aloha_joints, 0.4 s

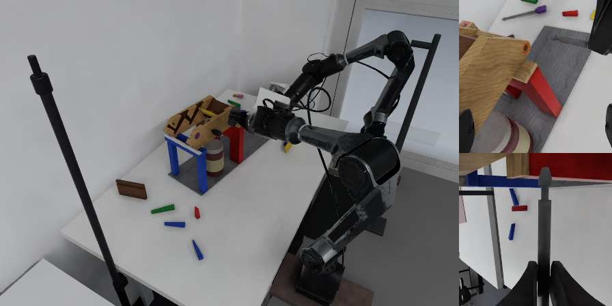R joints 15 84 -47 77 44 -22, 298 -61 183, 32 78 -54, -10 -53 -84, 7. L joints -22 76 -56 -54 35 87, 311 63 243, 49 -67 -56, -87 -38 -31, 88. Camera -27 787 775, 38 -68 -63, -87 -49 0
[-0.393, 1.328, -0.985, -0.947, 0.614, 1.520, 1.00, 0.265, 1.474, -0.827, 1.338, 0.765, -0.391, 0.08]

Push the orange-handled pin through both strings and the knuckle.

[-0.399, 1.308, -0.995, -0.922, 0.565, 1.516, 1.00, 0.351, 1.509, -0.833, 1.461, 0.716, -0.454, 0.00]
